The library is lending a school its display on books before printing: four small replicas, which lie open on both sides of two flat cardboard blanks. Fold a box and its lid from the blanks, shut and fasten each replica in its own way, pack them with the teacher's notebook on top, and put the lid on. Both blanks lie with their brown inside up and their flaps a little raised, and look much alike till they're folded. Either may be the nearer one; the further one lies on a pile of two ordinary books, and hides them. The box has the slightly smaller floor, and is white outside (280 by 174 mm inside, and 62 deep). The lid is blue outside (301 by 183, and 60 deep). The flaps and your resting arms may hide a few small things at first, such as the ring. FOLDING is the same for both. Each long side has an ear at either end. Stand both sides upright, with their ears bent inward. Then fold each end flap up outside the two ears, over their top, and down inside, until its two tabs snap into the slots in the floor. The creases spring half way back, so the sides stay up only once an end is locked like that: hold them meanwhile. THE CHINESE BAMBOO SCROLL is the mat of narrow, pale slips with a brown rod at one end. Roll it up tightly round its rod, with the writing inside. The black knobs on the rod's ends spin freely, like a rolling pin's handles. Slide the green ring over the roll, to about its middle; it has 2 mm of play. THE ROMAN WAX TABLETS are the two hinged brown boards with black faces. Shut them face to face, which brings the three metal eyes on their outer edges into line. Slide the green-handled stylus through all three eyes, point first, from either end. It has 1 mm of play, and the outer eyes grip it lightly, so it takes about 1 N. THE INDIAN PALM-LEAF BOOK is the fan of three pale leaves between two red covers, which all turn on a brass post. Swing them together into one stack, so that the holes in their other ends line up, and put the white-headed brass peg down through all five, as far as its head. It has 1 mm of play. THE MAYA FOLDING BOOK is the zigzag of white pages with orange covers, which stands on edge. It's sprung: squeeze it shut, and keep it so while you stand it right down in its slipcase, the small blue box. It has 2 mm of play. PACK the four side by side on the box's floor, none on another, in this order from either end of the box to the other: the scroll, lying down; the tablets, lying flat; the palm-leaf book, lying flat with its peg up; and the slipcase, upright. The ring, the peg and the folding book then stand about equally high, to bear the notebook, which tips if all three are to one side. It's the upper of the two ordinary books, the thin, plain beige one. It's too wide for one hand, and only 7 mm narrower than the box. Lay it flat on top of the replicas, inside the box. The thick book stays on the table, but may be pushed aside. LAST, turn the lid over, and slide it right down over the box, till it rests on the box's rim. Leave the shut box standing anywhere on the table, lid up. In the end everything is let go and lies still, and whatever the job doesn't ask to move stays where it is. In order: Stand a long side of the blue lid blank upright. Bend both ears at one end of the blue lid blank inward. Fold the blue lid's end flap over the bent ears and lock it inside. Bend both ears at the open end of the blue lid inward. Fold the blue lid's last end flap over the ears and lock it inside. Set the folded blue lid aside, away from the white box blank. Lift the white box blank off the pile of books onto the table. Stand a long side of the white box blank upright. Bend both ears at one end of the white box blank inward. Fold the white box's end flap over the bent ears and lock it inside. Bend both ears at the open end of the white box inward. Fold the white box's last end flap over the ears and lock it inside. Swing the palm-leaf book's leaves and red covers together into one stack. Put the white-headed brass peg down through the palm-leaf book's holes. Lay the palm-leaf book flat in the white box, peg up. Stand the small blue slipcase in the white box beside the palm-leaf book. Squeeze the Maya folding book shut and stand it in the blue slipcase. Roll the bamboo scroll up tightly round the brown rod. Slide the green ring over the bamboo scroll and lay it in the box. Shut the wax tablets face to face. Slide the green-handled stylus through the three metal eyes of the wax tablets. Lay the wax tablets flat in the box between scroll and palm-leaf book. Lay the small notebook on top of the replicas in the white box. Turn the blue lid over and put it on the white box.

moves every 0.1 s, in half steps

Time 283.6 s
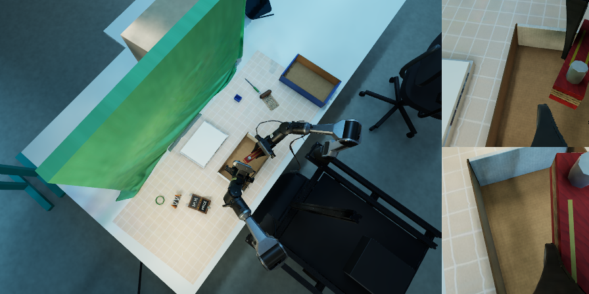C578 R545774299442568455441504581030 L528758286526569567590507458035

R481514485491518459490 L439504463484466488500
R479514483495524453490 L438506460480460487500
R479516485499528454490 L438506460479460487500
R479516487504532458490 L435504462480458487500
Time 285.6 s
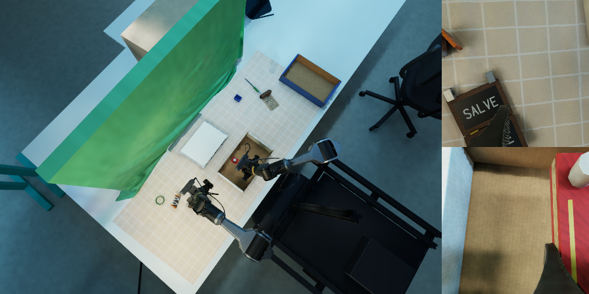C578 R531785286465590524553498585030 L471774254484595527564489576093

R481562504517526508490 L426506464489452502509
R485552505514512503490 L448500477493466502505
R486546505510506502490 L446502475495466503500
R486540505505502505490 L439504471495460505500
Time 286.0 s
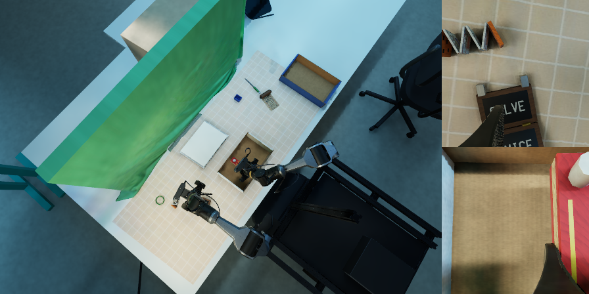C578 R530794286467589533560493580030 L462777250479596518547493588099

R486544505 L428510466493452504500
R489552504 L423512463492450506500
R491544502 L421518462492458506500
R493532502 L423522463495466505500
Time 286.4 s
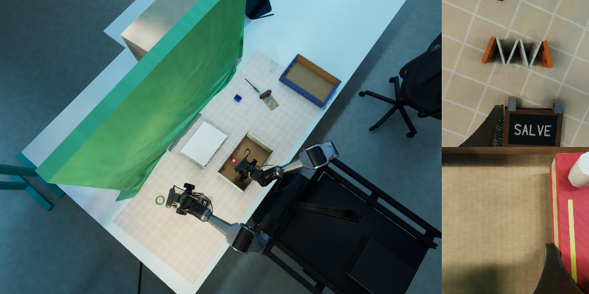C578 R530801287467588533561493579030 L451781244474596507525499597099

R493520502 L426522464497474503500
R493516502 L452510476500484502500
R493520502 L474498490500490502500
R495520503 L488488499
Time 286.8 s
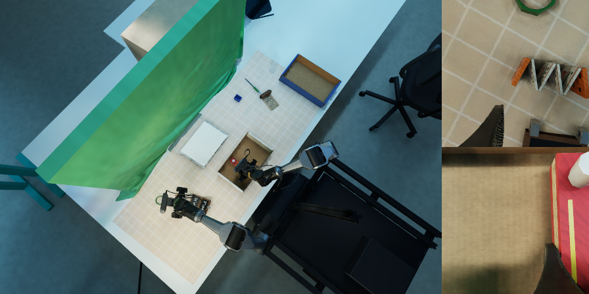C578 R529801287465588533562494579030 L444785239474597504516500599099

R496518501 L493484504
R498518501502496499514 L495486503
R498516501502496499509 L495486503
R498516501502496499507 L495488503
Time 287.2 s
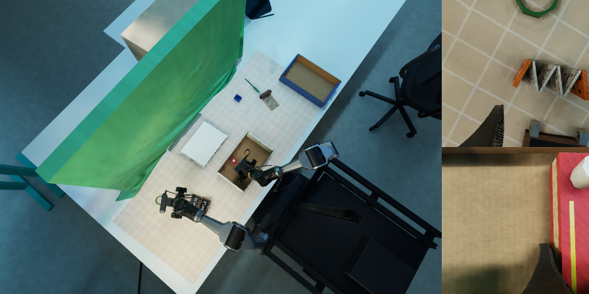C578 R529802287465588534562494579039 L443785239474596503515501599099

R498514501 L497490503
R498510501 L499494504
R498510501 L501498502
R501508502
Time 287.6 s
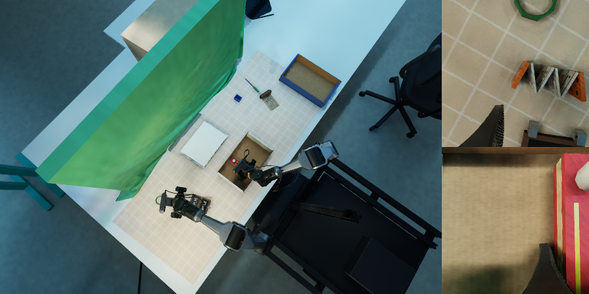C578 R528802287464587533560494579039 L443784239473596503514501599099

R501508502
R504486501
R504462501
R504442501
